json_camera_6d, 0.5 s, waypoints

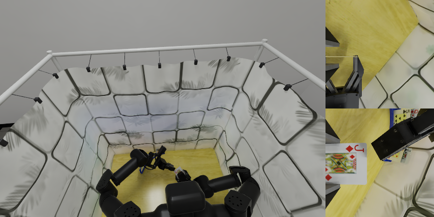R 140 520 1111, -27 -13 95, 81 -56 15, 62. L 76 463 1094, 85 44 30, 27 13 -95, 27. Camera 1297, -3 -70 -72
{"right": {"position": [0.140, 0.520, 1.111], "rotation": [-0.513, -0.817, -0.263, 0.813, -0.561, 0.154], "gripper": 0.062}, "left": {"position": [0.076, 0.463, 1.094], "rotation": [0.459, -0.888, 0.010, 0.271, 0.130, -0.954], "gripper": 0.027}}

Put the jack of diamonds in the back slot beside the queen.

{"right": {"position": [0.139, 0.517, 1.110], "rotation": [-0.509, -0.818, -0.268, 0.816, -0.558, 0.154], "gripper": 0.058}, "left": {"position": [0.104, 0.476, 1.102], "rotation": [0.454, -0.891, 0.005, 0.252, 0.123, -0.960], "gripper": 0.028}}
